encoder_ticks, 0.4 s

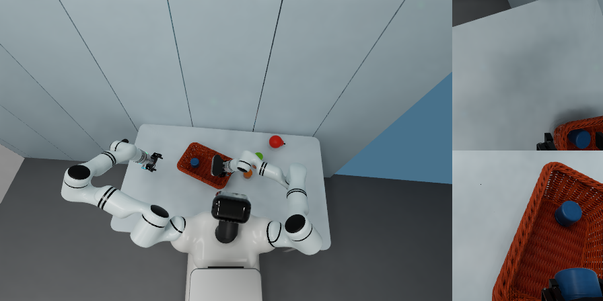R joints 65 105 -137 -74 53 56 -19, 378 51 137, 25 36 -90, 97 -6 24, 51. L joints -38 -33 -31 -94 -113 40 104, 350 369 233, 27 -13 -96, 86 -41 30, 61. Camera -123 7 1336, 46 1 -89, 6 -100 2
2787,3238,484,1201,2650,2686,1837,51,1613,1676,1694,980,763,2504,3235,61

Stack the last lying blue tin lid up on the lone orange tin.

2810,3177,416,1103,2589,2736,1785,10,1613,1676,1694,980,763,2504,3235,62
